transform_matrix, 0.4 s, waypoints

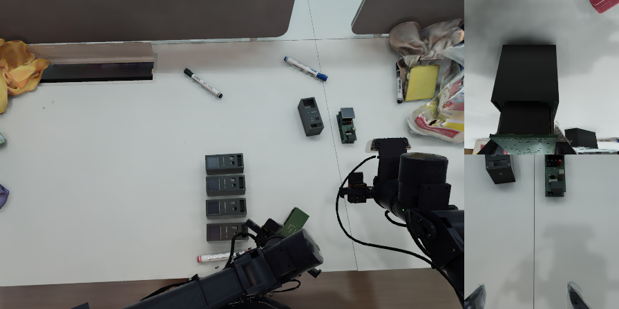R 345 -300 142, 58 0 -82, 1 -100 1, 57. L 243 -135 64, 42 -37 -83, 63 78 -2, 34. Camera 158 -3 756, 38 -2 -93, -3 -100 1
right matrix: 0.818 0.012 0.575 0.345 0.013 -1.000 0.002 -0.300 0.575 0.006 -0.818 0.142; gripper: 0.057
left matrix: -0.650 0.631 0.424 0.243 0.515 0.776 -0.365 -0.135 -0.559 -0.019 -0.829 0.064; gripper: 0.034

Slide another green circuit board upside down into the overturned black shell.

right matrix: 0.818 0.013 0.576 0.345 0.015 -1.000 0.002 -0.300 0.576 0.007 -0.818 0.142; gripper: 0.058
left matrix: -0.652 0.630 0.423 0.243 0.518 0.777 -0.359 -0.133 -0.554 -0.015 -0.832 0.062; gripper: 0.000
